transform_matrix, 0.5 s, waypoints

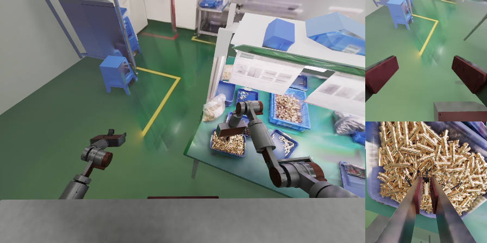R 536 -275 41, 0 0 -100, 16 -99 0, 11. L 549 406 78, 73 -1 -68, 0 -100 2, 84. Base. Camera 62 2 886, 59 0 -81, 0 -100 0
right matrix: 0.988 0.155 -0.003 0.536 0.155 -0.988 0.002 -0.275 -0.002 -0.003 -1.000 0.041; gripper: 0.011
left matrix: 0.683 0.002 0.731 0.549 0.019 -1.000 -0.014 0.406 0.730 0.023 -0.683 0.078; gripper: 0.084
base: 0.000 0.000 0.000

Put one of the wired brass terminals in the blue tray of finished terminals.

right matrix: 0.989 0.151 -0.003 0.536 0.151 -0.989 0.002 -0.275 -0.003 -0.002 -1.000 0.041; gripper: 0.002
left matrix: 0.683 0.003 0.730 0.549 0.020 -1.000 -0.014 0.406 0.730 0.024 -0.683 0.078
